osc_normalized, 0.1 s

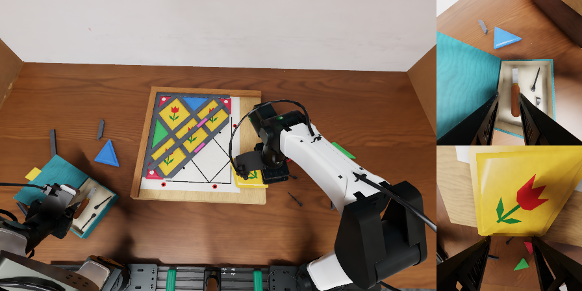R 286 -154 92, -1 -8 -100, 98 18 -2, 64. L 187 401 70, 66 -8 -75, -41 -87 -26, 29. Camera 48 -1 751, 43 -1 -90, 1 -100 2

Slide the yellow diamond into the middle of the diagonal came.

[-0.005, 0.009, 0.003, -0.003, -0.003, -0.027, -0.42, 0.000, 0.000, 0.000, 0.000, 0.000, 0.000, 0.37]
